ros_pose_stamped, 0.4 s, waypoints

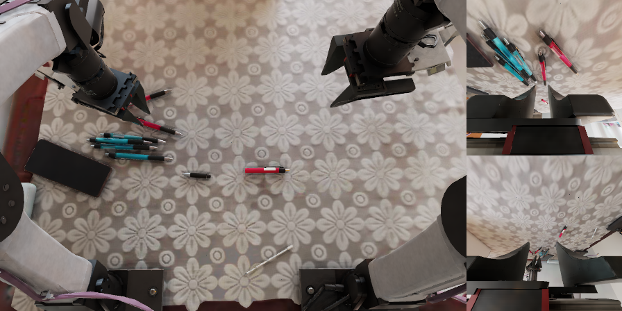R 343 -181 145, -2 6 -100, -99 -16 1, 60. L 330 185 55, -5 -9 -99, 92 -40 -1, 26. Camera 85 -1 609, 28 -1 -96, -1 -100 0
right_pose: {position: {x: 0.3433, y: -0.1812, z: 0.1453}, orientation: {x: -0.761, y: 0.648, z: 0.026, w: 0.014}}
right_gripper: {position: 0.0603}
left_pose: {position: {x: 0.3299, y: 0.1846, z: 0.0546}, orientation: {x: 0.836, y: 0.546, z: -0.046, w: 0.023}}
left_gripper: {position: 0.0265}

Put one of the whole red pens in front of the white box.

right_pose: {position: {x: 0.3501, y: -0.1702, z: 0.1364}, orientation: {x: -0.705, y: 0.707, z: 0.050, w: 0.035}}
right_gripper: {position: 0.0604}
left_pose: {position: {x: 0.3300, y: 0.1813, z: 0.0344}, orientation: {x: 0.818, y: 0.572, z: -0.060, w: 0.032}}
left_gripper: {position: 0.0261}
